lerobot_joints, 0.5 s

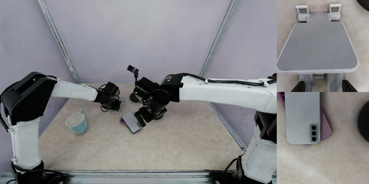R joints 61 107 94 -58 9 23, 230 -42 153, 27 19 -94, 59 -81 0, 91. L joints -33 116 73 -18 -10 -17, 412 167 28, 48 -12 -87, -25 -97 0, 51. Camera -84 1 575, 77 0 -64, 0 -100 0
{"right_j1.pos": 61.1, "right_j2.pos": 107.4, "right_j3.pos": 93.9, "right_j4.pos": -58.4, "right_j5.pos": 8.7, "right_j6.pos": 23.2, "right_grip.pos": 98, "left_j1.pos": -32.8, "left_j2.pos": 116.4, "left_j3.pos": 73.3, "left_j4.pos": -18.3, "left_j5.pos": -9.7, "left_j6.pos": -16.5, "left_grip.pos": 55}

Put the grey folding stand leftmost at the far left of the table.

{"right_j1.pos": 60.7, "right_j2.pos": 105.9, "right_j3.pos": 92.7, "right_j4.pos": -58.6, "right_j5.pos": 8.6, "right_j6.pos": 23.0, "right_grip.pos": 100, "left_j1.pos": -32.8, "left_j2.pos": 116.4, "left_j3.pos": 73.3, "left_j4.pos": -18.0, "left_j5.pos": -9.7, "left_j6.pos": -16.5, "left_grip.pos": 12}
